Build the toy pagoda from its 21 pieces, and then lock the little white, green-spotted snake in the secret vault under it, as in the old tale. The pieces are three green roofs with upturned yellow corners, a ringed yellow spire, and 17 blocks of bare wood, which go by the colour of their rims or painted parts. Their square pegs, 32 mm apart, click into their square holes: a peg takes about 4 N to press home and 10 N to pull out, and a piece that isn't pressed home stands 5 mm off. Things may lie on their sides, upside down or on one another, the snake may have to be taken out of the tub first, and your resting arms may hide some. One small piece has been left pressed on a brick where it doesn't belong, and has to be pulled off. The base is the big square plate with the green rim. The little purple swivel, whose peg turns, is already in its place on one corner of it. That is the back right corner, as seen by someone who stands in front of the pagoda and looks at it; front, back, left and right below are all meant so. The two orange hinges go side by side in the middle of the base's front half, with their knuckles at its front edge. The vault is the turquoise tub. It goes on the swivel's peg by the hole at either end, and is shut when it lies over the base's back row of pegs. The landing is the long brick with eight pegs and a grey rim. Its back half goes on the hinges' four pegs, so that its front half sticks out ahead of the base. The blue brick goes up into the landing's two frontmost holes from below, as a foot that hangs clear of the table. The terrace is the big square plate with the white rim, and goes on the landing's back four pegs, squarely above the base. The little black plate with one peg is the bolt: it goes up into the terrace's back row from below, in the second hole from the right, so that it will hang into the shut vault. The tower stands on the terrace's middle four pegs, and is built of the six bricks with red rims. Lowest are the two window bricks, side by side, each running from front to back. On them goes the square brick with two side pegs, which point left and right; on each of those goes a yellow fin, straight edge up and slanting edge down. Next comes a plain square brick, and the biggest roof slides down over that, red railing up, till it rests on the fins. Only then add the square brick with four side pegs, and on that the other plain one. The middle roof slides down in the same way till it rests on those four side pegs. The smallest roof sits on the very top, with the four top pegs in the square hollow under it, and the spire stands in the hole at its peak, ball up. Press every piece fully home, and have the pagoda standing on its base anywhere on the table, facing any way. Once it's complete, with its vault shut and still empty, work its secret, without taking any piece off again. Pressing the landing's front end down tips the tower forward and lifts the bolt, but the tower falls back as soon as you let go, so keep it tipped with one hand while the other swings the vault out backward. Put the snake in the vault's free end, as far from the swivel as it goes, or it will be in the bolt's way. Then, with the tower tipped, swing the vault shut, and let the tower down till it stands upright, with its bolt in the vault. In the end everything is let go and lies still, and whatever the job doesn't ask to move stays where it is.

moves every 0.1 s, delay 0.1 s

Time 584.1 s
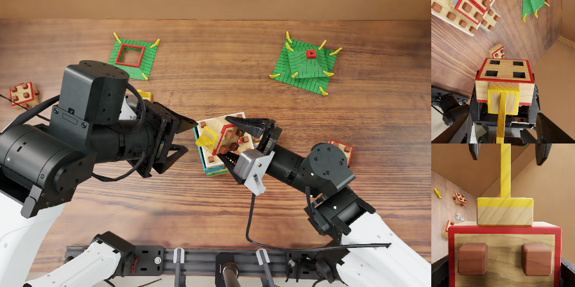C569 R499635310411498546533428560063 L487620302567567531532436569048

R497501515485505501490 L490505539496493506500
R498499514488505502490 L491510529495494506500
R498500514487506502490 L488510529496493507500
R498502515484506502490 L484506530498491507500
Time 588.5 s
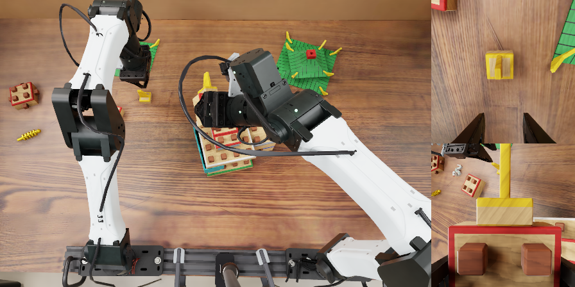C569 R495653327443572540582552524063 L449689371506600498497502600028

R507511511483524496490 L486499495499497503500
R508511510484525496490 L486499495499498503500
R509511510484525495490 L486499495499498503500
R509511509484526494490 L486499495499498503500
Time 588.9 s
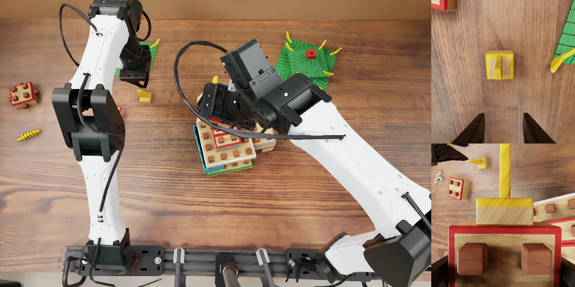C569 R496656327452581534585552496063 L449689371506600498497502600028

R509511509485526494490 L486499495499498503500
R510511509486526493490 L486499495499498503500
R511511508486526493490 L488498496499498503500
R512511508487526492490 L492496498
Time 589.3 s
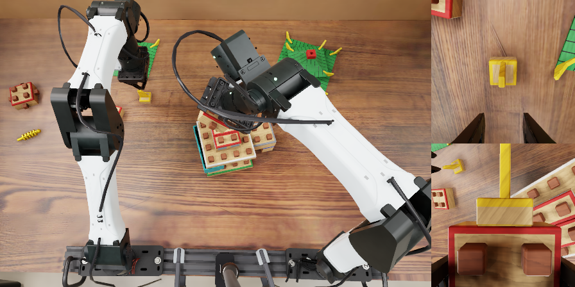C569 R498658326463589527583545468063 L447690370505600497496503600028

R512511507488527491490 L497495498
R510509508493520492490 L499495499
R510509507494520492490 L499495499
R512509505492521491490 L499495499
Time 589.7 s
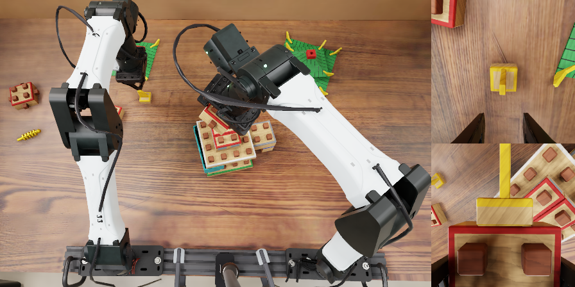C569 R500659325472593522576536446063 L445690370504600497495503600028

R511510506494518491490 L499495499
R508509508498512493490 L499495499
R507508507500507494490 L500495499
R507507506500505494490 L500495499
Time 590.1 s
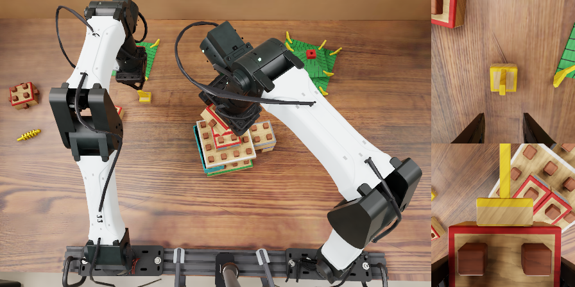C569 R501659325477596519569529434063 L445690370504600497495503600028

R507507506500504494490 L500495499
R507507506501503494490 L500495499
R507508506501503494490 L500495499
R507508506501503494490 L499495499
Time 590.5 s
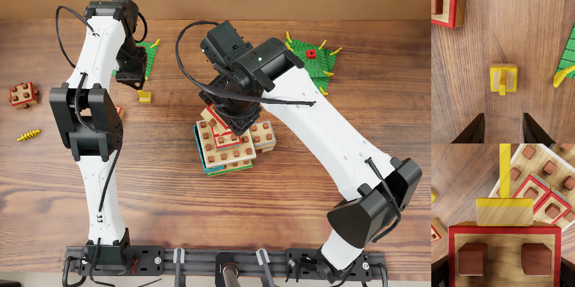C569 R501659325477596519568529433063 L445690370504600497495503600028

R507508505500503494490 L500495499
R507508505501503494490 L500495500
R507508506501502494490 L500495500
R507508505501502494490 L500495500
R507508505501502494490 L500495500
R507508505500502494490 L500495500
R507508505500503494490 L500495500
R507508506501503494490 L500495500
R507508506501502494490 L500495500
R507508506501502494490 L500495500
R507508506500502494490 L500496500
R507508506500502494490 L500496501
R507508506501502494490 L500496501
R507508506501502494490 L500497500
R507508505501502494490 L500497501
R507508505500502494490 L500497500
R507508505501502494490 L500497501
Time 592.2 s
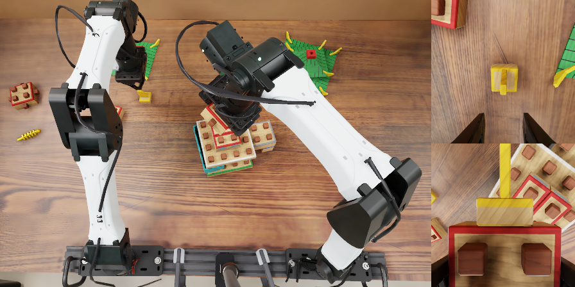C569 R501659325477596519568529433063 L445689370503600497495503600028

R507508506501502494490 L500497500
R507508506501502494490 L499507500
R507508505500502494490 L498516500502500501500
R507508506501503494490 L498524498
R507508506501502494490 L498525496
R507508506501502494490 L498522496
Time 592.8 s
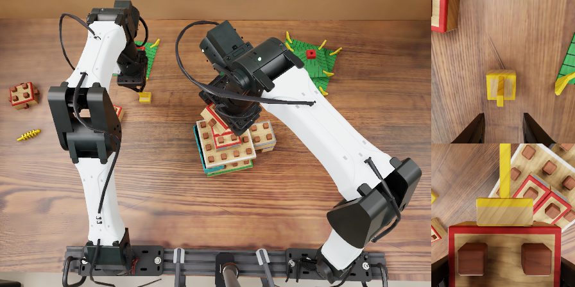C569 R501659325477596519568529433063 L445694370503600499495501600028

R507508505501502494490 L498513498
R507508505501502494490 L498512498
R507508505501502494490 L498512499
R507508505500502494490 L498513498
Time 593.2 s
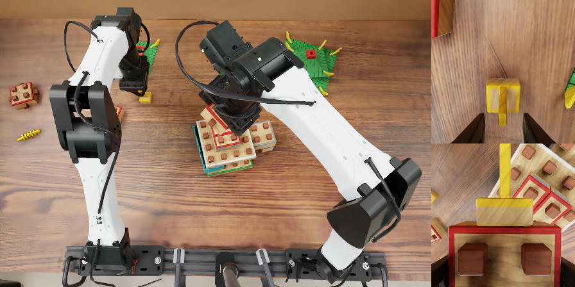C569 R501659325477596519568529433063 L445698370502600499495501600028

R507508506501503494490 L498513497
R506508505500502495490 L498510498
R506507504500502495490 L498511498
R505506504500502496490 L498511499
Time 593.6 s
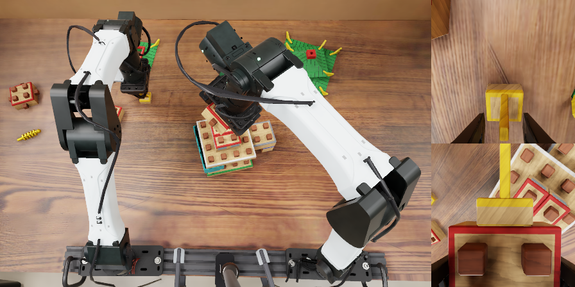C569 R502659325479596519568529433063 L445701369502600499495501600028

R505506504500502496490 L498513498
R505507504500502496490 L498511497
R505507504500502496490 L498509497
R505506504500502496490 L498508498
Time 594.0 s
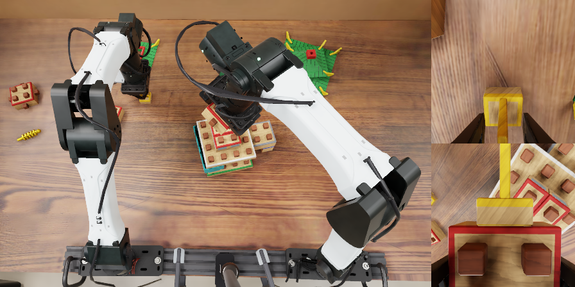C569 R502660325479596519568529433063 L445702369502600499495501600028

R505507504500502496490 L498507498
R505507504500502496490 L498507498
R505507504500502496490 L498508498
R505507504500502496490 L498508498
R505507504500502496490 L498507498
R505506503500501496490 L498507498
R504505502500501497490 L498507498
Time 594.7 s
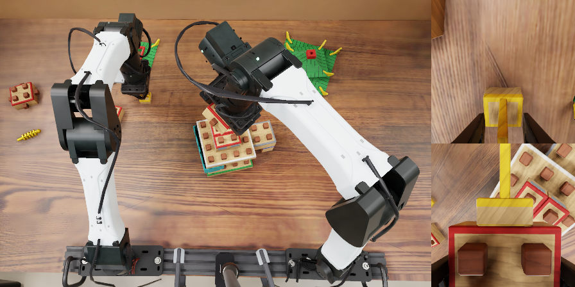C569 R503660326481596520568528433063 L445702369502600499495501600028

R503502501 L499507498
R502502500 L498507498
R502501500 L498507498
R502501500 L498507498
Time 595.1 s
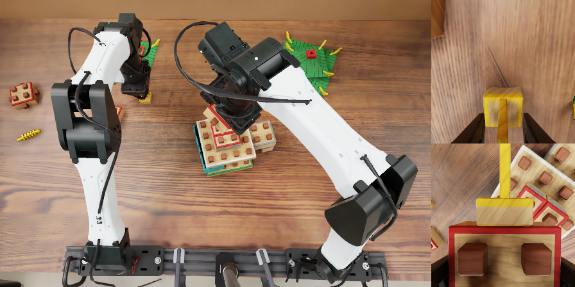C569 R503661326482596520568527432063 L445702369502600499495501600028

R501502499 L498507498
R501502499 L499507498
R501501499 L499507498
R501501499 L499506498
R501501499 L500506499
R501502499 L500505499
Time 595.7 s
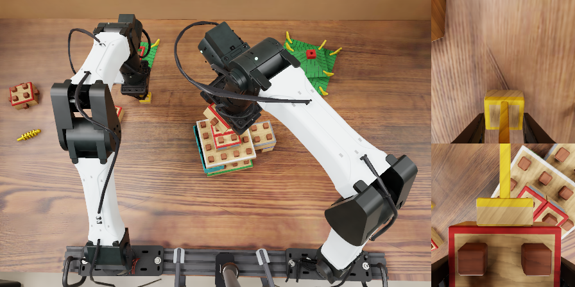C569 R503661326482596520568527432063 L444703369502600499495501600028

R501501499 L500505499
L500505499
L500505499
L500505499
L500505499
L500505499
L500505499
L500504499
L500504499
L500504499
L500504499
L500504499
L500504499
L500503499
L500503499
L500503499
L500503499
L500503499
L500503499
L500503499
L500503499
L500503499
L500502500
L500502500
hold
L500502500500501500472
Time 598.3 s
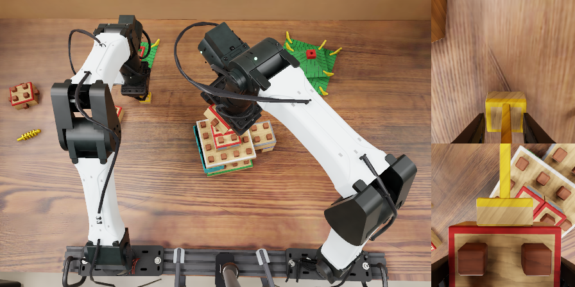C569 R503661326483597520568526432063 L444703369502600499495501600028

L500502500500501500472
L500502500499501500493
L500501499499501500495
L500501500500501500495
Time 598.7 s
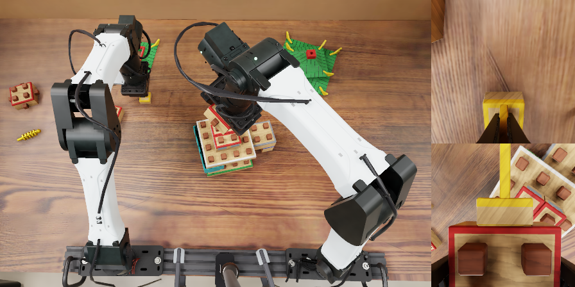C569 R503661326483597520569526432063 L444704369502600499495501600005

L500501501500501500495
hold
L500487500
L500472500
L504449502503504500495
L508433508509506501495
L514422504513511502495
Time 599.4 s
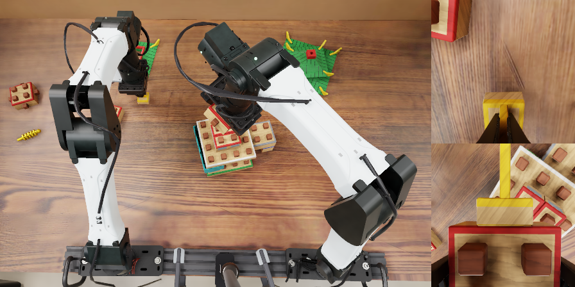C569 R503661326483597520568526432063 L444698366502600494496506600005

L518411501518514503495
L517425503517512502495
L519424498518514502495
L518426490516515503495
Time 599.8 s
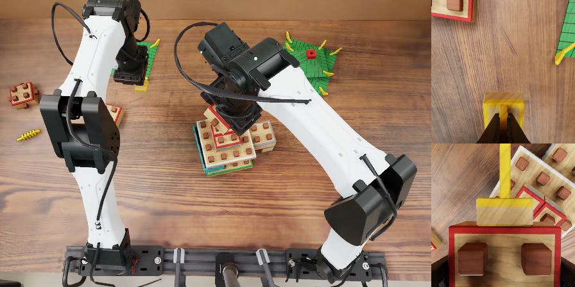C569 R503661326483597520569526432063 L448679365500600503506497600005

L519420480516517504495
L521413475518518504495
L515433483515513503495
L515438480515514503495
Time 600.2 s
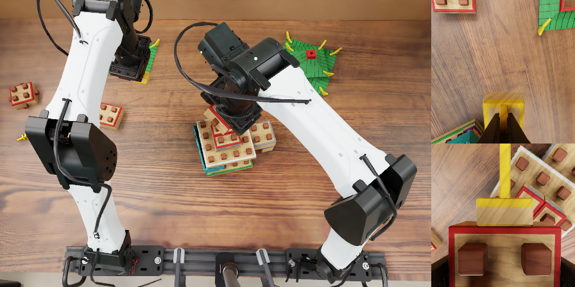C569 R503661326483597520569526432063 L453660359499599514521486597005

L516440475515517504495
L522445471515522506495
L525452469515525508495
L525467471512525509495
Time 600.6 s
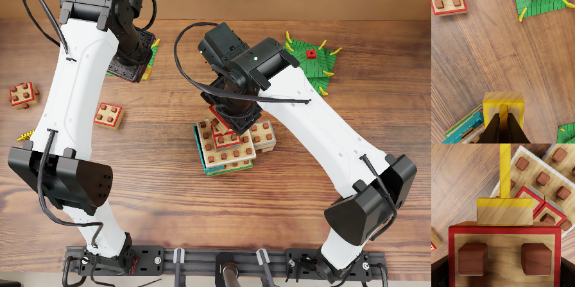C569 R503661326483597520568526432063 L459645352500596527537475589005

L524477475510526510495
L522482475510525511495
L521480475511526511495
L519479473512525510495
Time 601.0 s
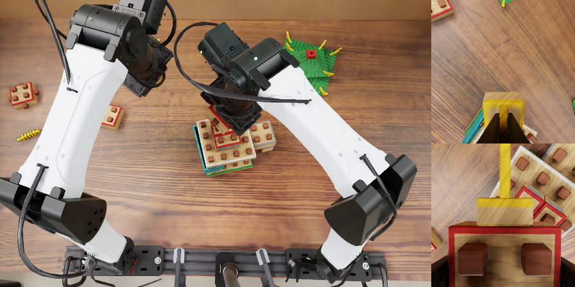C569 R503661326483597520568526432063 L468640344500593536561472574005

L518479472512525510495
L516482471512525511495
L516483472512525511495
L514485472513525511495
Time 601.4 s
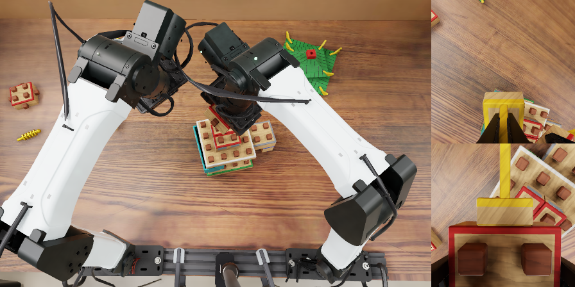C569 R503661326483597520568526432063 L475637335502589545580472553005

L512486472513525511495
L510487471513524511495
L509488471513524511495
L508490471514524511495
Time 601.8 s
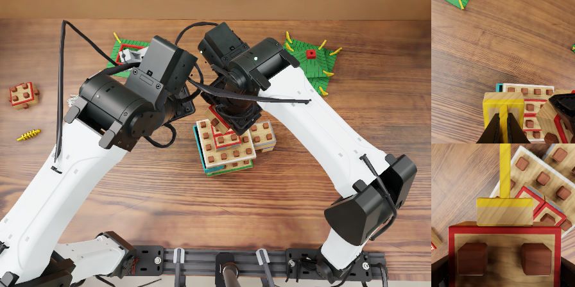C569 R503661326483597520568526432063 L480636325506584554593475527005

L507492471514524511495
L506493472514523511495
L505494473514523511495
L504497473515523511495
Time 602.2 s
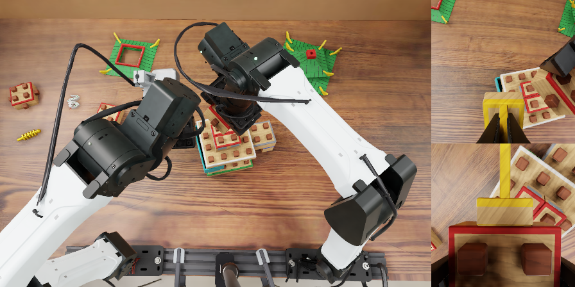C569 R503661326483597520568526432063 L483637315514577562598482501005

L503498474515523511495
L502500474516522511495
L501501475516522511495
L502502478516521511495
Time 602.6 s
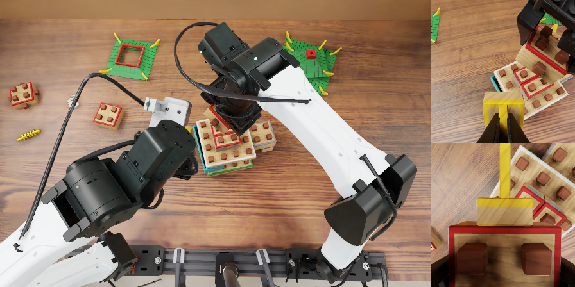C569 R503661326483597520568526432063 L485639306523569568597493475005

L504501482517521511495
L511499489518521511495
L516498495518521511495
L520497499519520511495
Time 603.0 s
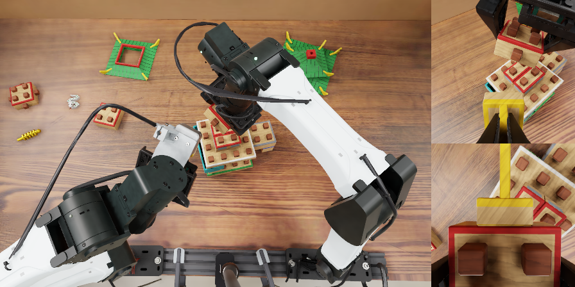C569 R503661326483597520568526432063 L488641301534559573589506454005

L520497499518519511495
L513497498514514509495
L507498501509509506495
L504499503505506503495
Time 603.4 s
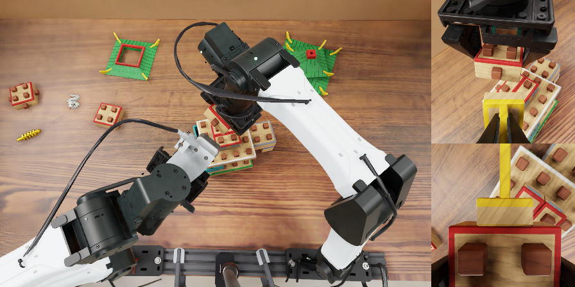C569 R503661326483597520568526432063 L494643302541550576580521443005

L504500504503505501495
L505501504502504500495
L506501503501505500495
L506501503501505499495
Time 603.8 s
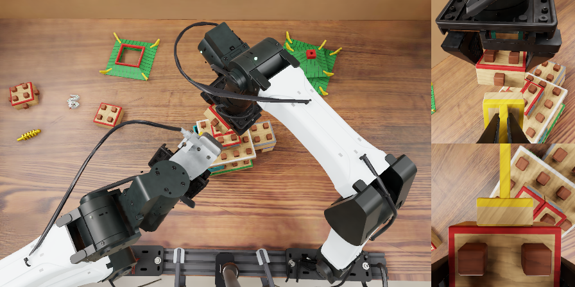C569 R503661326483597520568526432063 L494643304541547578578525443005

L506501503500505499495
L506502501500505499495
L506499499500504499495
L505498497500504499495
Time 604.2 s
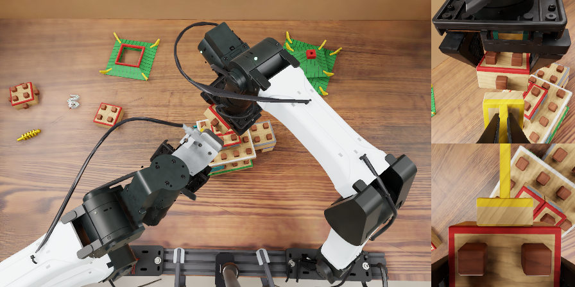C569 R503661326483597520568526432063 L494645306542547578578525443005

L505496496500504498495
L504495496500504498495
L504495496500503498495
L504495497501503498495
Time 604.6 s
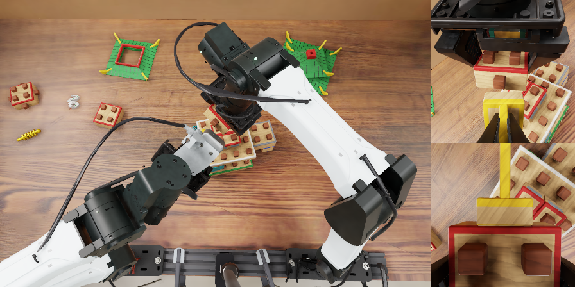C569 R503661326483597520568526432063 L495645306542548577578526442005

L504494497501503498495
L504495496500503498495
L504495496500503498495
L504495496500503498495
L504494496501503498495
L504494496501503498495
L503495497500503498495
L503496497500503498495
L504495497500503498495
L503496497500503498495
L503495497501503499495
L503496497
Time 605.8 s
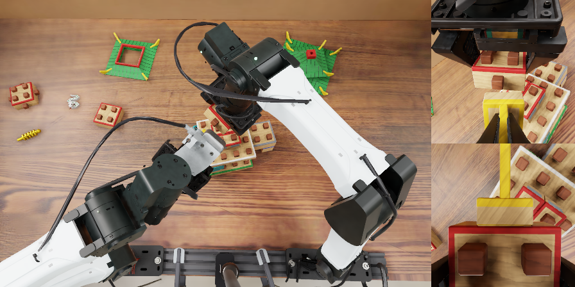C569 R503661326483597520568526432063 L495645306542548577577525442005

L503496498
L503496498
L503496497
L503496497
L503496498
L503496498
L503496497
L504498503501502497495
L505500508501503497495
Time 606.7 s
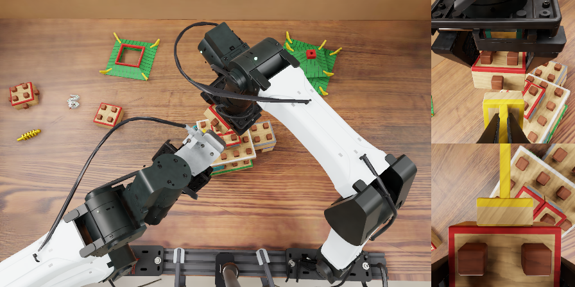C569 R503661326483597520568526432063 L495645306543547577577526442005

L504502507500503498495
L505504505500504499495
L506503504500504499495
L505503505500504499495
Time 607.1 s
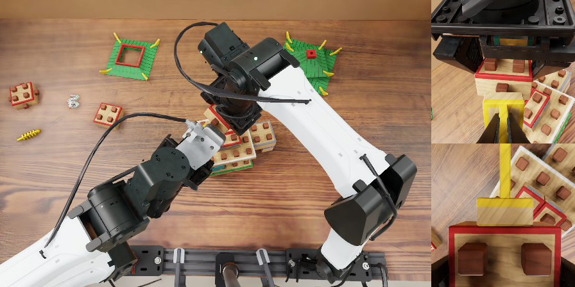C569 R503661326483597520568526432063 L496646309543546577578525442005

L504502504500504499495
L504500503501504498495
L505501504501504498495
L505501503501504498495
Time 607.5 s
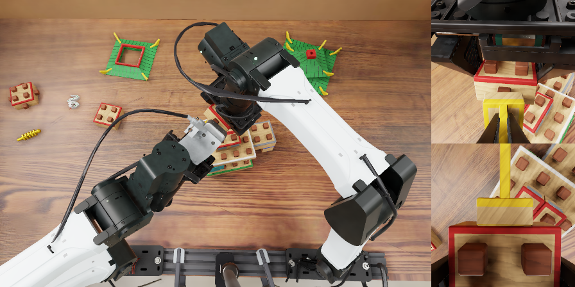C569 R503661326483597520568526432063 L497647312544546577577524441005

L504501500500503499495
L504499498500503499495
L503498498
L503498498
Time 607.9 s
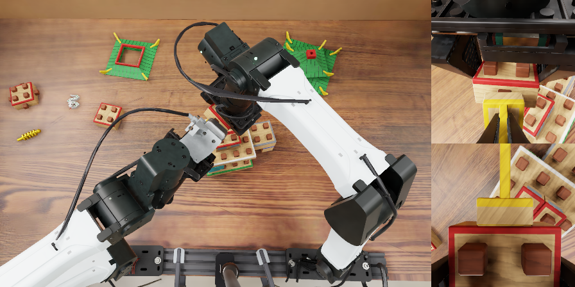C569 R503661326483597520568526432063 L497648313545546577577524441005

L503497498
L503497498
L503497498
L503497498
L503497498
L502497498
L502497499
L501498499
L500498499
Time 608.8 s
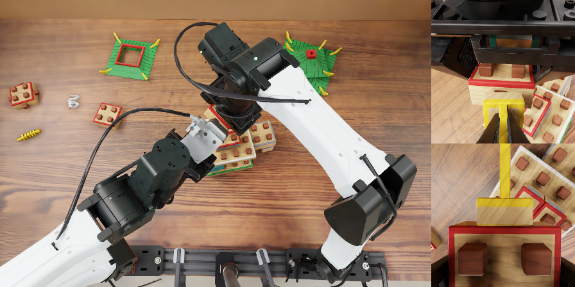C569 R503661326483597520568526432063 L498648312546546576576523440005

L500498499
L500498499
hold
L500498499
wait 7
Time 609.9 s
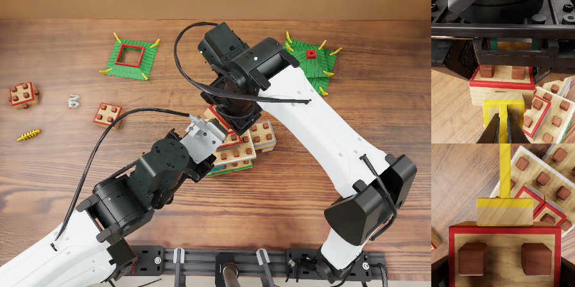C569 R503661326483597520568526432063 L498648312547545576576523439005

hold
L501500501
L501500502
L502500503
L502501504
L502502504
L501502503
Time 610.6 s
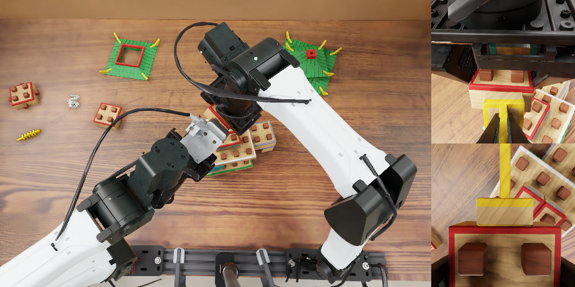C569 R503661326483597520568526432063 L498647312547545576576523439005

L500501503
L500501503
L500501503
L500501503
L500501503
L500501503
L500500503
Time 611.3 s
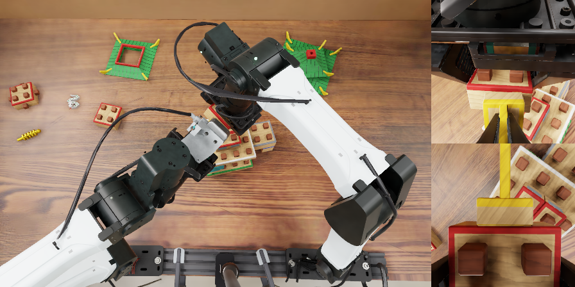C569 R503661326483597520568526432063 L498648313547545576576523439005

L500499502
L499499502
L499499501
L499499501
L499499501
hold
hold
L499499501
L500498501
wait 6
L500498501
L498499502
L496501503
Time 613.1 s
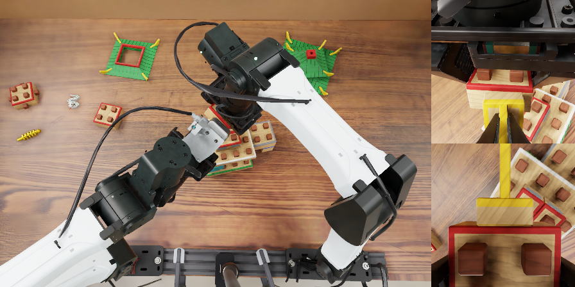C569 R504661326484597520568526432063 L499648313547545575576523439005

L495502504
L495503504
L496503502
L497503501
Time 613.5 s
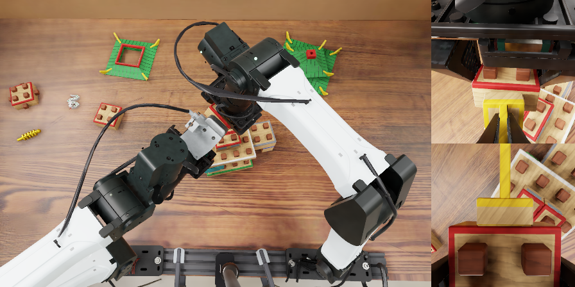C569 R504661327484597521568526432063 L498648314547546575576522439005

L497503501
L497503501
L497503501
L497503501
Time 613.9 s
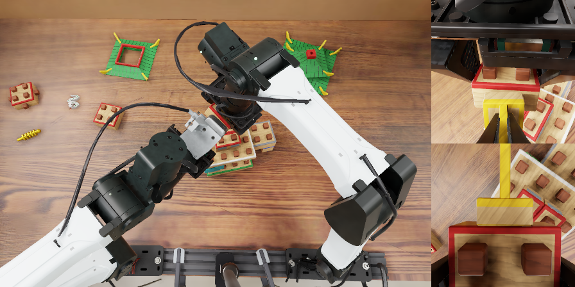C569 R504661327484596521568526432063 L498648314548546575575522438005

L497503500
L497502500
L497502500
L497502500
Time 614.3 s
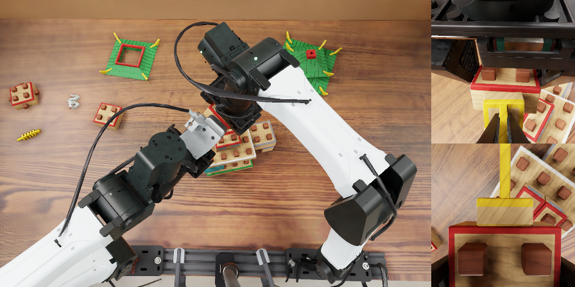C569 R503661326483596520568526432063 L498649314548545575575522438005

L498502500
L497502500
L497502500
L497502500
L497502500
L497502500
L498502500
L498502500
L498502500
L498502500
L498501500
L498502500
L498501500
L498502500
L498502500
L497502501501501500495
L496501502501503498495
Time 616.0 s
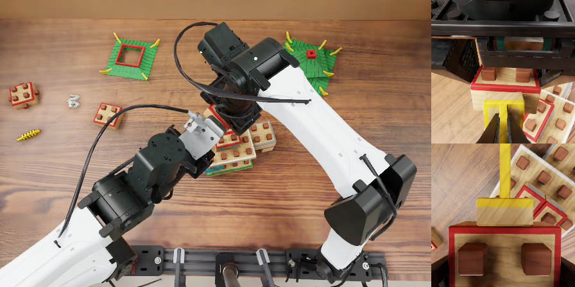C569 R503661326482596520568526432063 L497649314549545575575522438005

L497502502502506497495
L498502502502506497495
L499502503502507497495
L500503503501507497495
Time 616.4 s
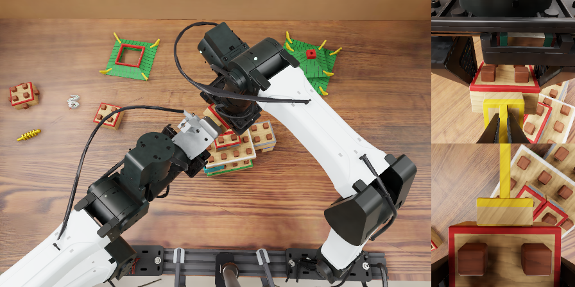C569 R503661326482596520568527432063 L497649315555541573572520434005

L502503503501505498495
L503502503
L502502502
L502502502
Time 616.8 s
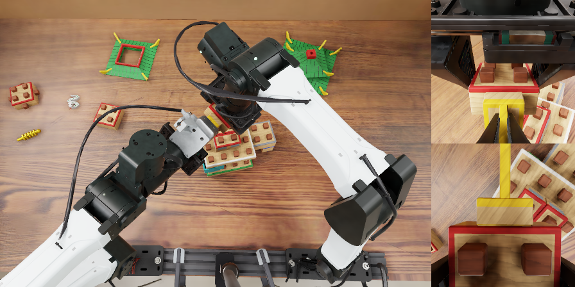C569 R504661327483596521568527432063 L497649315560538570570518431005

L501502502
L501502502
L501502502
L501502502
L502502502
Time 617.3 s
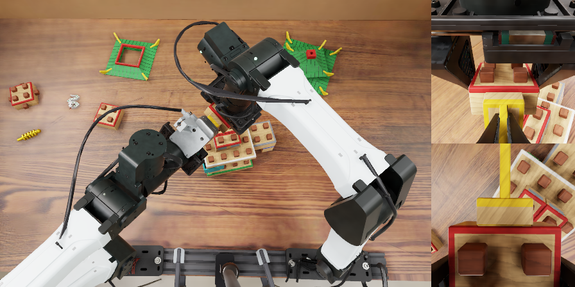C569 R504661327484596521568527432063 L497649315560538570570518431005

L501501501
hold
R495499496498498502490 L501504501499500501495
R491497492497497504490 L502509502498500502495
R488496489497496505490 L502510502497500503495
R486495487496496506490 L502510501497500503495
R485494486496495506490 L501511502497500503495
